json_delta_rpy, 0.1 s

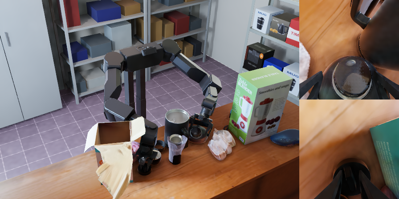R 730 -322 34, 14 -24 -96, -71 -70 7, 29. L 667 62 75, 22 -55 -81, -83 -54 14, 84. Base. Camera 1727 -856 1235, -72 41 -56, 49 87 0

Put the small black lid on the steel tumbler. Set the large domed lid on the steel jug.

{"right": {"position": {"x": -0.5, "y": 0.8, "z": -1.0}, "rotation": {"roll": 0.3, "pitch": 0.2, "yaw": 0.1}, "grip": 0.00}, "left": {"position": {"x": -1.5, "y": -3.0, "z": -1.8}, "rotation": {"roll": 0.0, "pitch": 0.2, "yaw": -0.3}, "grip": 0.44}}
